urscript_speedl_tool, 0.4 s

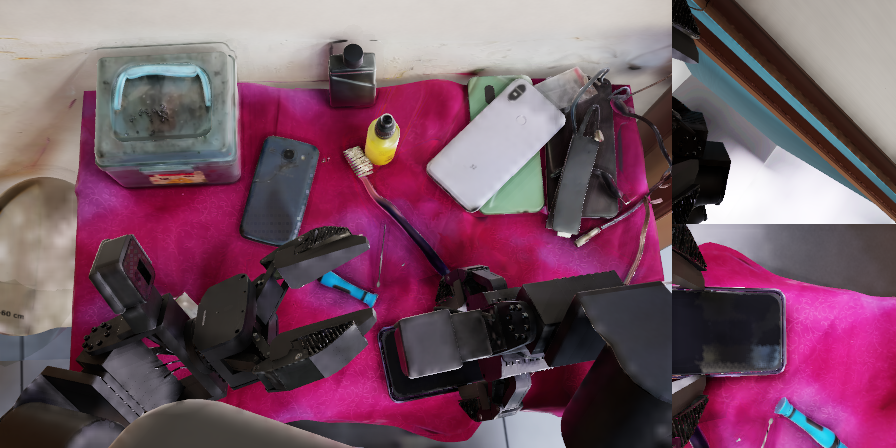R 124 903 75, -27 96 -5, -20 0 98, 74. L 36 669 121, 89 -34 31, 3 -64 -76, 82. Camera 912, 0 97 23, 100 0 0

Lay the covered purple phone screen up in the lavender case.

speedl(in_tool([0.003, 0.001, -0.009, 0.00, 0.00, 0.00]), a=5) # right
rq_move(0) # right
speedl(in_tool([0.000, 0.000, 0.000, 0.00, 0.00, 0.00]), a=5) # left
rq_move(0) # left
